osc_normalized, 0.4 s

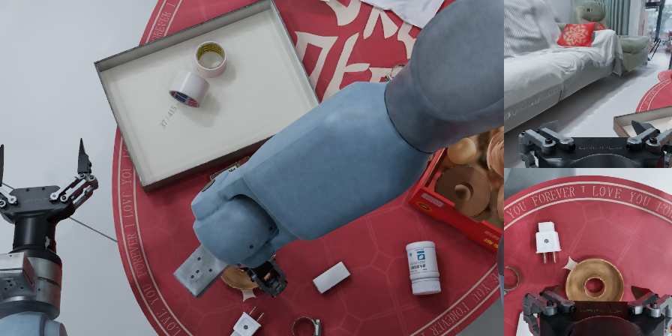R 326 -24 16, 1 -1 -100, 86 50 0, 100. L 534 198 127, 94 -17 -29, -18 -98 -1, 104. Camera 164 7 1101, 26 -7 -96, -26 -97 0

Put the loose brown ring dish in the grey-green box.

[0.002, -0.003, -0.001, 0.002, -0.002, -0.012, 0.04, 0.000, 0.000, 0.000, 0.000, 0.000, 0.000, -1.00]
